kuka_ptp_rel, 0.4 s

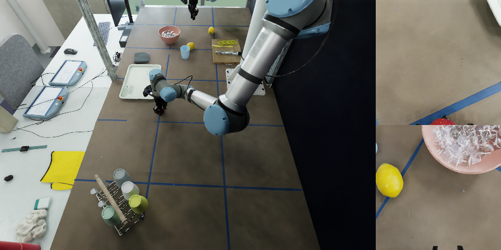R joints 62 -100 121 -85 127 8, 394 -559 193, 0 0 -100, 51 -86 0, 27. L joints -47 -122 -75 -110 -121 -29, 579 320 16, 0 0 -100, -44 -90 0, 56. Camera 380 1114 1011, 2 -57 -82, -100 -3 -1

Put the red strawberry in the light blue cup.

R: GRIP(26.3)
L: GRIP(16.0)
